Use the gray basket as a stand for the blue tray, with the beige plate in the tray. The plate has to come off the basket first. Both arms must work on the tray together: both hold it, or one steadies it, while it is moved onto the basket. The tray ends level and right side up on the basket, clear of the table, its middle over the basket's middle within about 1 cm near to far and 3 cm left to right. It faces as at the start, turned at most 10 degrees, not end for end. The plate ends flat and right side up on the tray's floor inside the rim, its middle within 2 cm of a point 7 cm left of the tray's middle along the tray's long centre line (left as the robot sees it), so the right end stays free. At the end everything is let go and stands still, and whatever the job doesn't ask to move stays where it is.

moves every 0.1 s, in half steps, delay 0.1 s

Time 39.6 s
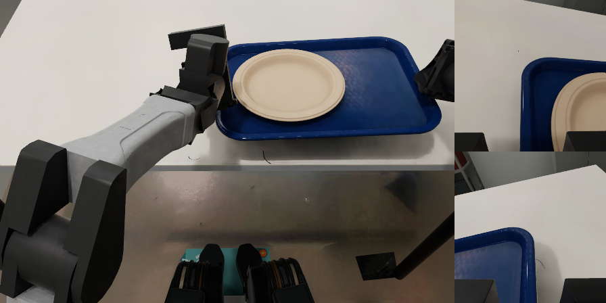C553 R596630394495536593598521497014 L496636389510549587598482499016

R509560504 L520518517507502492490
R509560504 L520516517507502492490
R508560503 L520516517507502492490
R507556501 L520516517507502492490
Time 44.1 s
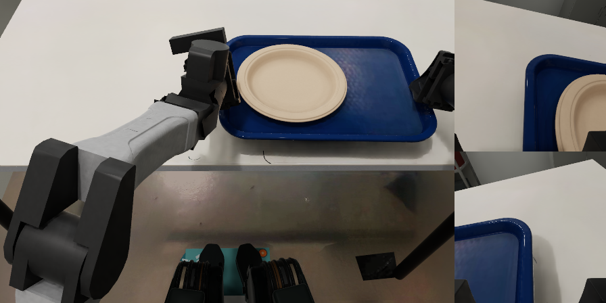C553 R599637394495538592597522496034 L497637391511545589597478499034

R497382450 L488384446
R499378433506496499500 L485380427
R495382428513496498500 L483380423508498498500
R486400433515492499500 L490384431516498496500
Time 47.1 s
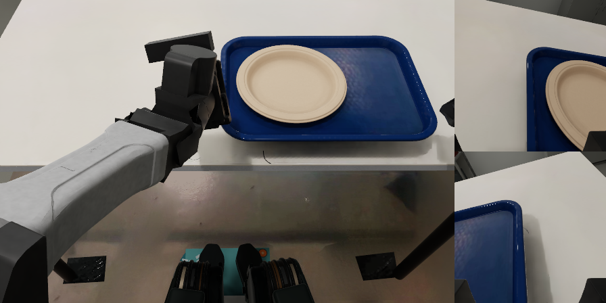C553 R602623370497539592597522494034 L493623367511547588598478499035

R490468507509494500500 L501488502
R489482505504496500500 L501488502
R489482505504496500500 L501488502
R489482505504496500500 L501488502
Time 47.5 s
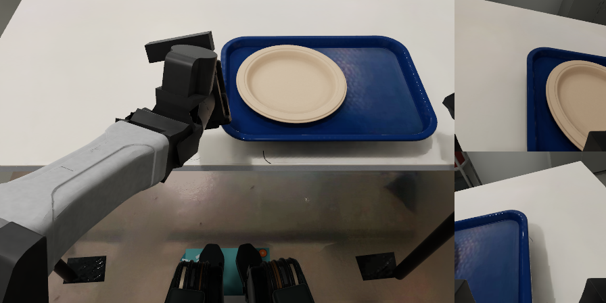C553 R602622370496538592597522495034 L493623368511546588598478499035

R491482505 L501488502
R491482505504496500500 L501488502
R491482505 L501490502
R491482505504496500500 L500492500
R491482505504496500500 L500496500
R491482505504496500500
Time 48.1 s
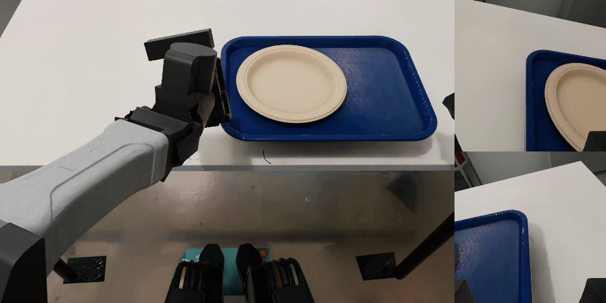C553 R602622370496538592597522495034 L493621368511546588598478499035

R491482505
R496484505
R497484504
R500484504
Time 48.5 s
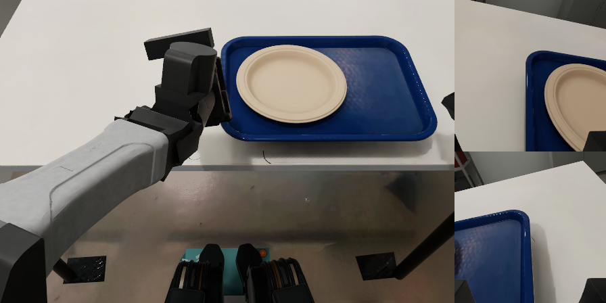C553 R601622370495538592597523496034 L493621368511545588598478499035

R500484504
R500484504
R500484504
R500484504
R500484504
R500484504
R499486503
R500492500
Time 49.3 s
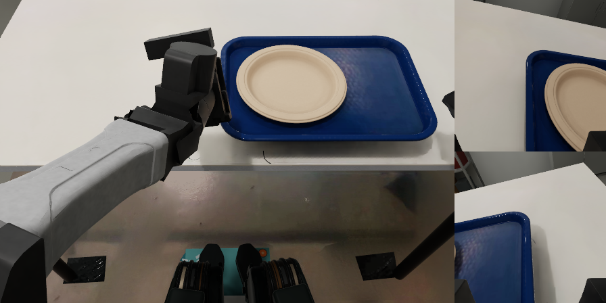C553 R601621370495537593597522497034 L493621368511546588598478499035

R498496501
hold
hold
hold
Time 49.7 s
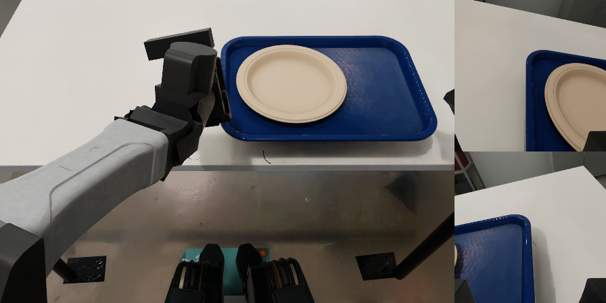C553 R601620370495537593597522497034 L493621368511546588598478499035

hold
hold
hold
hold
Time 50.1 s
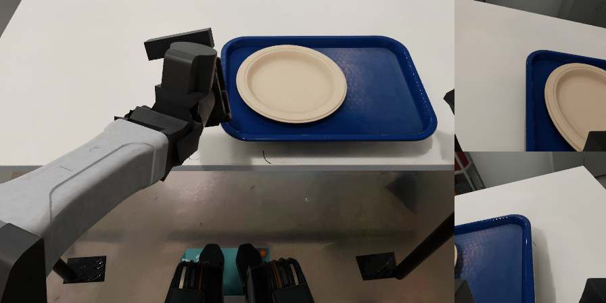C553 R601620370495537593597522497034 L493621368511546588598478499035

hold
hold
hold
hold
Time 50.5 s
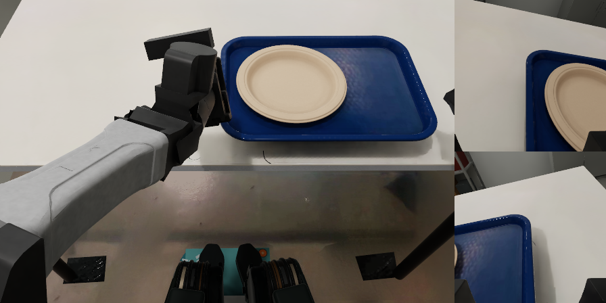C553 R601620370495537593598522497034 L493621368511546588598478499035

hold
hold
hold
hold
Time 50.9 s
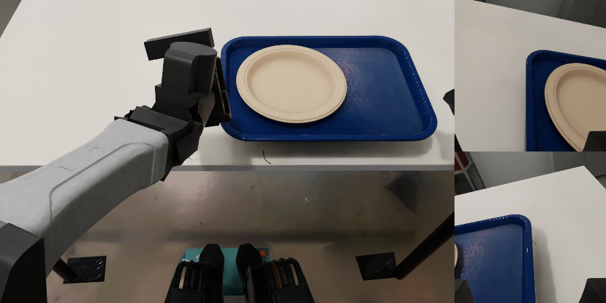C553 R601620370495537593598522497034 L493621368511546588598478499035

done
